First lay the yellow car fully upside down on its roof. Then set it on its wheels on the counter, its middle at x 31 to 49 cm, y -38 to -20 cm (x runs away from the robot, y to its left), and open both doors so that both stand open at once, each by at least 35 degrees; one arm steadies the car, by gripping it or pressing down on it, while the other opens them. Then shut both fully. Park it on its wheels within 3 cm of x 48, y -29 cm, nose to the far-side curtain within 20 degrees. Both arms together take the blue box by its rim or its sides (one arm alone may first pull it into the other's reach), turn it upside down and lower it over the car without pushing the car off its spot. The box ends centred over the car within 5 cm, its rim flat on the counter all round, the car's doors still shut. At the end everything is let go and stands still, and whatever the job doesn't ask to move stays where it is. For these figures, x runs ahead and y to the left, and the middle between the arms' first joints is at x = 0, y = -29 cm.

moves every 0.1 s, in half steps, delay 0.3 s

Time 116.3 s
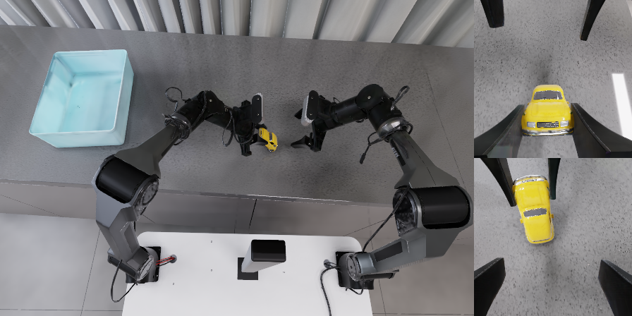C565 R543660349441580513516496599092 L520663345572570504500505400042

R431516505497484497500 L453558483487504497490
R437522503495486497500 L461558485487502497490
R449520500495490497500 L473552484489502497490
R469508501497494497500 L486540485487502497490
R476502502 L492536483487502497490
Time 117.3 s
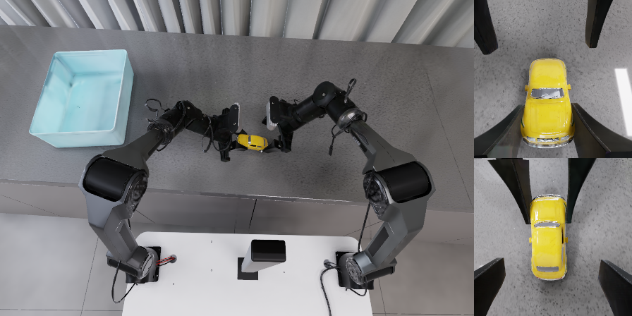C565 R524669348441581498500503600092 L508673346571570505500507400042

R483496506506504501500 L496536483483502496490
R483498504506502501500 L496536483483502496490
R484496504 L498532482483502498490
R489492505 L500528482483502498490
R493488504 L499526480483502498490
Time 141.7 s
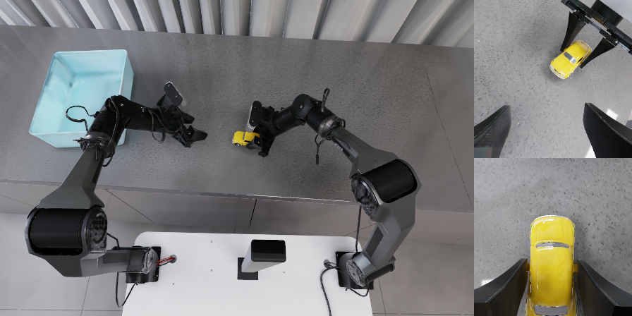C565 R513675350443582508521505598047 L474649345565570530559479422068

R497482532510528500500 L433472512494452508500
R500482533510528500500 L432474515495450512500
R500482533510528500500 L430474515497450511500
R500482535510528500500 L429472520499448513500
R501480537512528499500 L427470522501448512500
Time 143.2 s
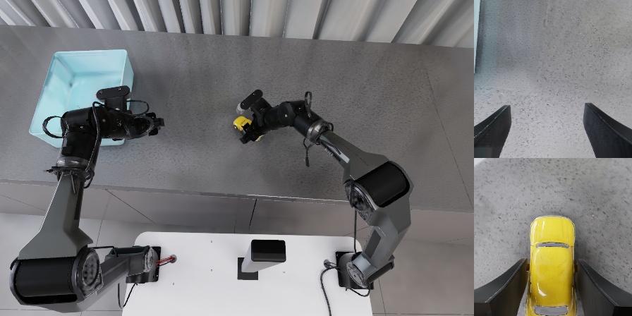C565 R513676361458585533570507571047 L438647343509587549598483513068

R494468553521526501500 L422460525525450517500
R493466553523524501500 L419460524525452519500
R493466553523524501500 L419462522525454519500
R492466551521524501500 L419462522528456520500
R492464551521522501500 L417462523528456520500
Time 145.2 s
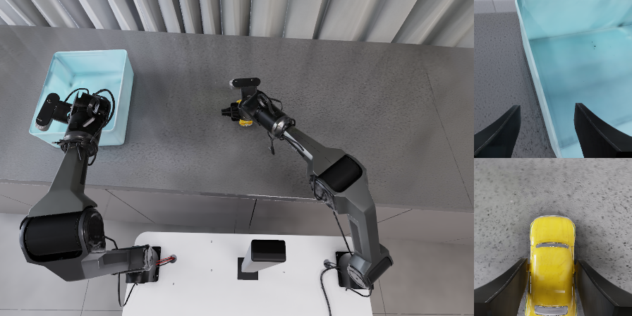C565 R510678377490585552599506510047 L395651344444579524518483597051

R513494528514504490500 L446460505504486524500
R513498526512502491500 L445460503504486524500
R514500523512502489500 L443460504504486524500
R514504523512502489500 L443458504504486524500
R514504521512502489500 L450456504504490524500
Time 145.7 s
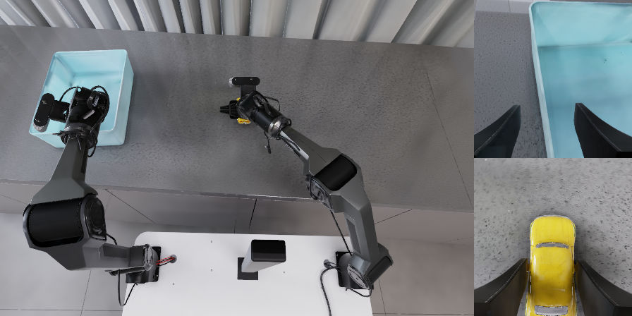C565 R509678379492584554600506505047 L391652344441579518508483598051

R515502519510500489500 L455454503501496522500
R515502519510500489500 L460452504501500522500
R514502517510498489500 L462452503501502522500
R514502517510498489500 L462454503501502522500
R514502517510498489500 L462454503501502522500
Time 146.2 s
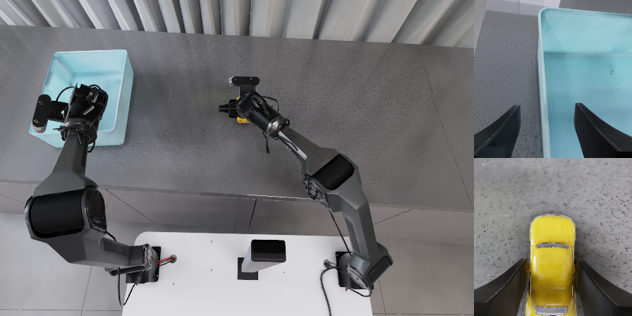C565 R509678380493584554600506503047 L389653345439578514501483598050

R514500517508498490500 L467460502501502520500
R514500513506496490500 L475470500500502516500
R513500511504498493500 L484478500499502513500
R512502507502500493500 L489486499500502508500
R512500505 L494490499
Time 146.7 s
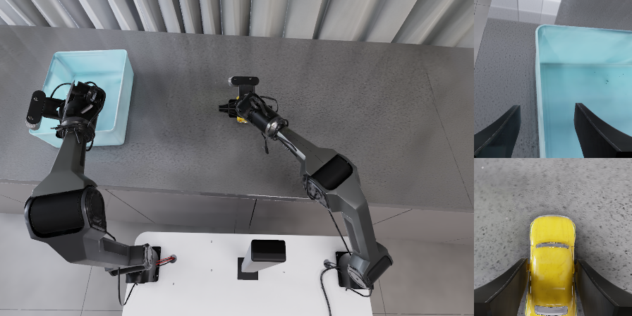C565 R509678381495582557600504503047 L385649345435574515502482598050

R511500501 L498494500
R508500500
R508500500
R508500500
R506500501
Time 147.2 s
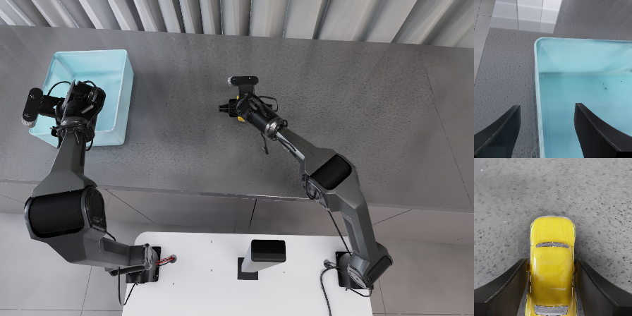C565 R509679382496581558600502504047 L384648345432572515503483598050

R506500501
R506500501
R506500501
R506500501
R504500501
R504500501
R504500501
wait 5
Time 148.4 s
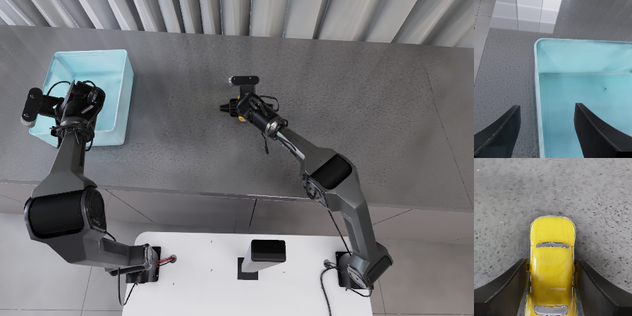C565 R510679382497582558600502504047 L384647345432572515503482598050

R498500499500498502540
R498500499500498502540
R488488501503496503534
R474490496505494505514
R469490493505492505500
R472490495503494505500
R478492495503496503500
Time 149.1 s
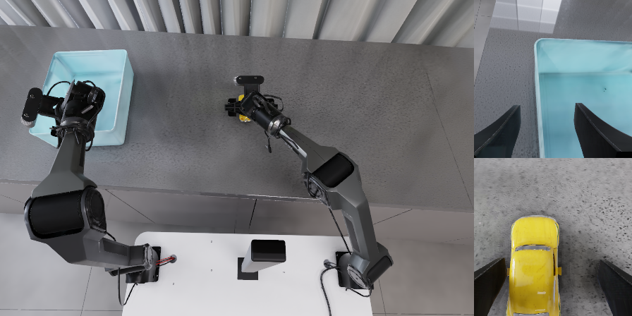C565 R515680383500583556600500500094 L384647345432572515503482598050

R485490498
R491476490 L497514495494498499500
R499460480 L493528489487496499500
R504450474 L479544491483492498500
R506442474 L467554492481490498500
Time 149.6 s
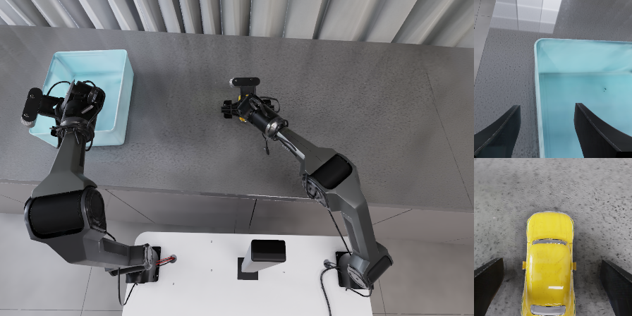C565 R511680381498582557600500504094 L384647345432572515503482598050

R505442480 L464556495483488498500
R506450484 L470542497487490499500
R509458485 L477532499492494500500
R509462487 L481528498494496499500
R508464490 L484526500
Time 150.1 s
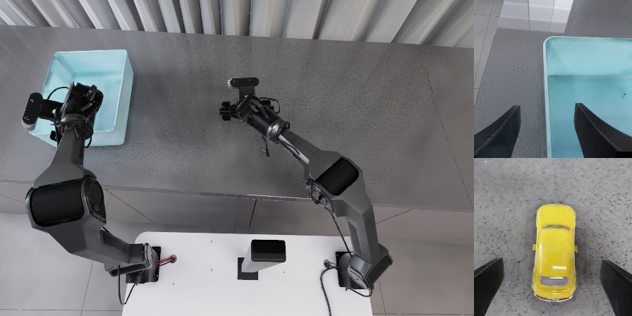C565 R510674376497582557600500505094 L378655344432573505498491600050

R506464492 L485524499
R506466492 L487524499
R506466492 L489524499
R508466492 L489526497
R506470492 L493524496
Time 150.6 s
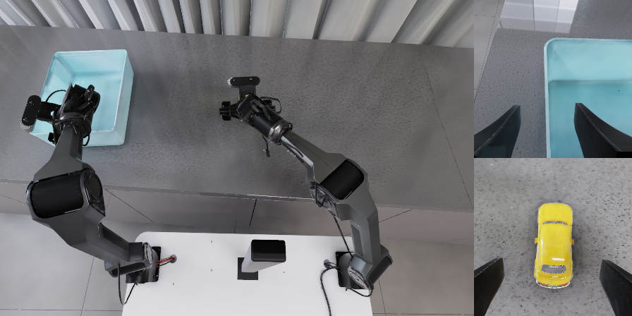C565 R511671374498582557600500505094 L375658344432573504497492600050

R507476496 L497522495
R506480499 L501518494
R506480501 L500518492
R506480501 L502516493
R506480501 L502516493
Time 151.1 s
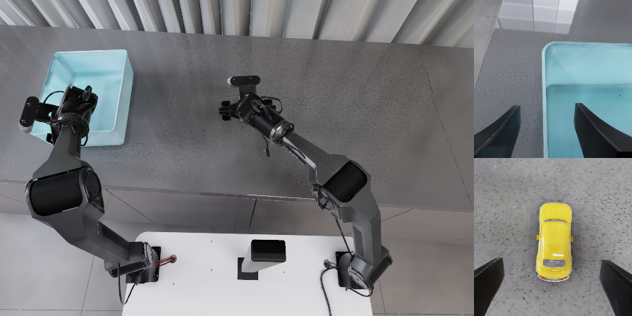C565 R511668372497582557600500505094 L373659345432573504497492600050

R505482503 L501514494
R505488503 L501508496
R503492503 L499504496
R503494503
R503498503
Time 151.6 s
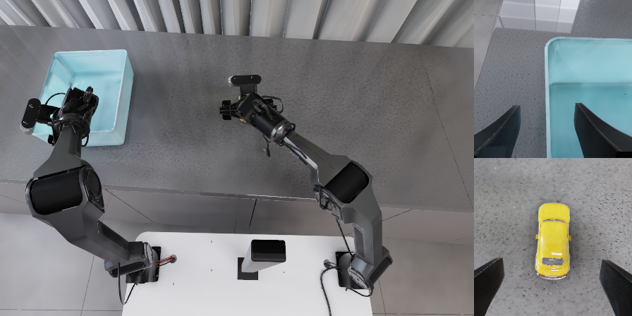C565 R511667372497582557600500505094 L373661344432574502496493600050

R503498503
hold
hold
hold
hold
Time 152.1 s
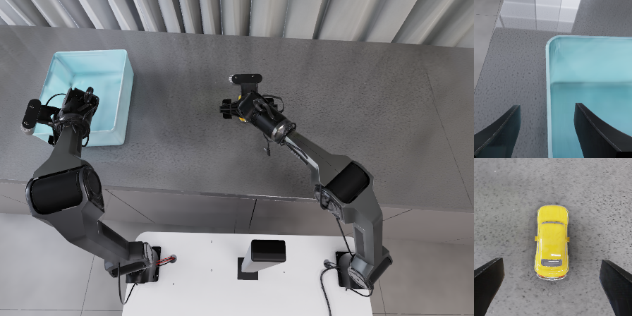C565 R511666372497582557600501504094 L373661344432574502496494600050

L502500500500500500460
L502500500500500500460
L500500500500500500466
L500498500500500500485
hold
hold
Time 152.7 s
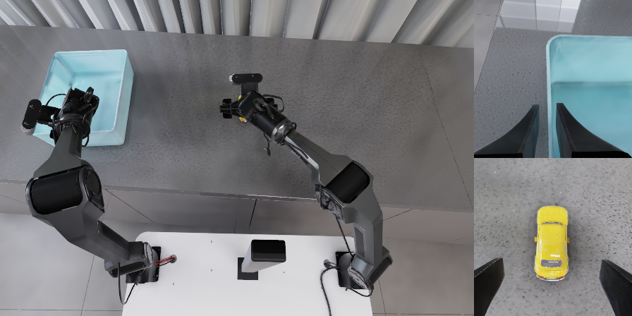C565 R511666373497582557600501504094 L373661344432574502496493600004

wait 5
R515498492496494501494 L502498491498516500497
R527496483492488502494 L506498482496532501497
R540494478492482502488 L509498477494546501497
R540494478492480502488 L510498481493552504497
R539494476493480504488 L511498487493556504497
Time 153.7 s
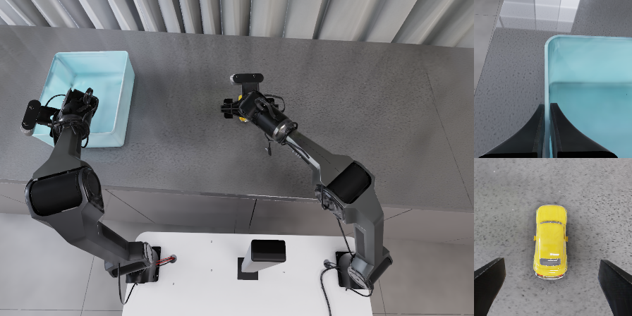C565 R514665371496583555600502505088 L373661342433574505501494600004

R539496474493478504488 L515498492493558504497
R538498472495480505488 L518498498493558504497
R536500472498480507488 L523500501495560503497
R537502474498482509488 L528504505495560503497
R535502477498482509488 L533508508495562503497
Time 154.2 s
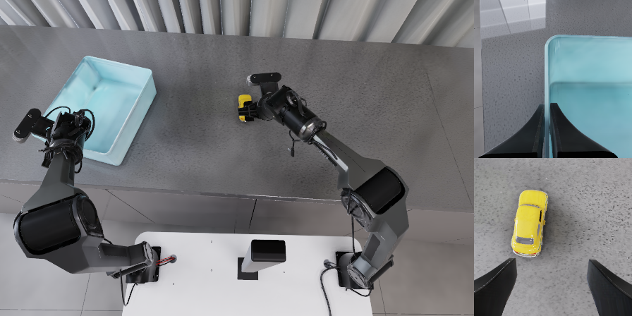C565 R524662366488586550599504516064 L375660337437574525532496595004

R535502477500484510488 L539508515497562505497
R535502475502486510488 L542508519497562505497
R534504477503488512488 L546506522497562505497
R534504479505488511488 L549506523499562504497
R534504479505490511488 L554506526499562506497
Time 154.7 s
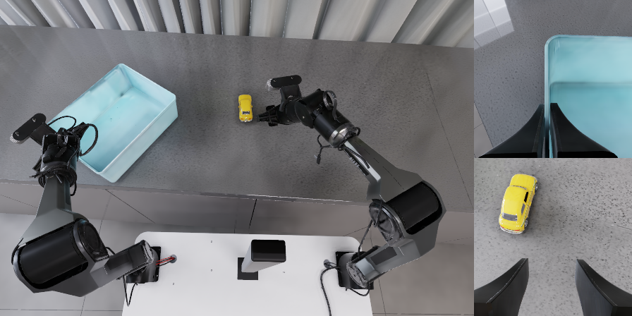C565 R535659360479585548596508526041 L380660336449574544562497578004

R532504480507492511488 L559504529501562506497
R532506480507494511488 L561502530504560507497
R533508482509494512488 L563500530504558507497
R529512483507492511491 L567500529506556507497
R525514484504492509493 L567498529506554507497
